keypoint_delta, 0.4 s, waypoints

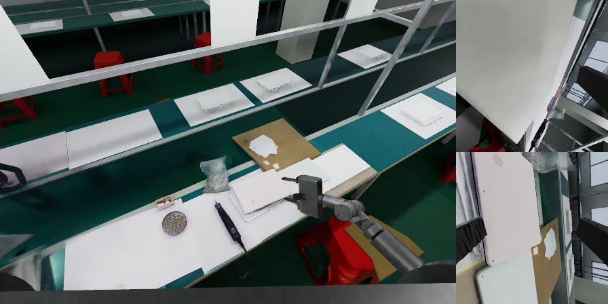R 290 869 538, -63 51 58, -16 -82 55, 96. L -480 997 -29, -14 54 83, -32 -82 47, 96. Base. Camera 1017, 2 75 66, 100 -2 0

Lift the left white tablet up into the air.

R500500500500503497499496502 L500478497510528481483465521 B500500500
